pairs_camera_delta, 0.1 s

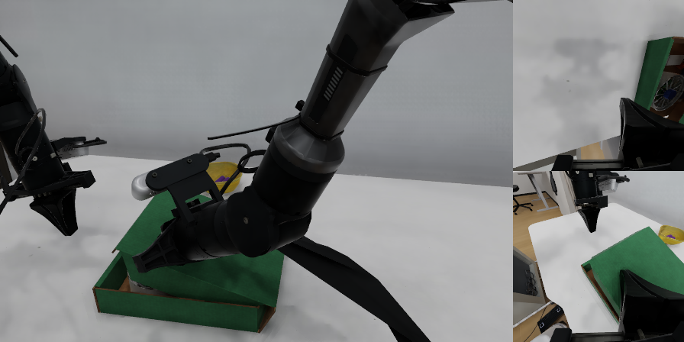R -118 93 549, -59 23 77, 70 -32 63, 0. L -289 84 642, 26 88 39, 95 -16 -26, 0. Camera 435, 0 -89 -45

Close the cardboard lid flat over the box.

R: position x=-10 y=+18 z=+11 rotation rx=+0.7 ry=-0.2 rz=+0.7 | L: position x=+0 y=+0 z=+0
